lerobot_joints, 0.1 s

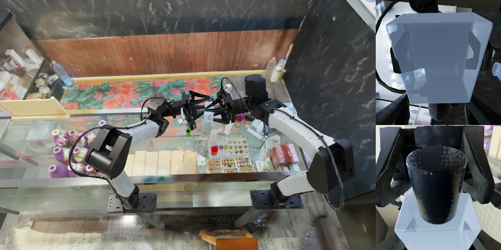R joints 24 81 64 -11 -71 70, 247 -23 316, -13 98 -16, -10 -17 -98, 49. L joints -29 95 52 60 58 70, 294 -19 314, 2 -99 15, -10 -15 -98, 57. Camera -186 48 922, 54 1 -84, -2 -100 -3
{"right_j1.pos": 24.3, "right_j2.pos": 80.8, "right_j3.pos": 64.1, "right_j4.pos": -11.4, "right_j5.pos": -70.9, "right_j6.pos": 69.9, "right_grip.pos": 49, "left_j1.pos": -29.3, "left_j2.pos": 95.2, "left_j3.pos": 51.6, "left_j4.pos": 59.7, "left_j5.pos": 58.4, "left_j6.pos": 70.2, "left_grip.pos": 58}

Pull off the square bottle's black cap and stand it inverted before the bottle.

{"right_j1.pos": 24.3, "right_j2.pos": 80.8, "right_j3.pos": 64.1, "right_j4.pos": -11.4, "right_j5.pos": -70.9, "right_j6.pos": 69.9, "right_grip.pos": 5, "left_j1.pos": -30.3, "left_j2.pos": 97.6, "left_j3.pos": 54.7, "left_j4.pos": 57.6, "left_j5.pos": 55.5, "left_j6.pos": 72.4, "left_grip.pos": 59}
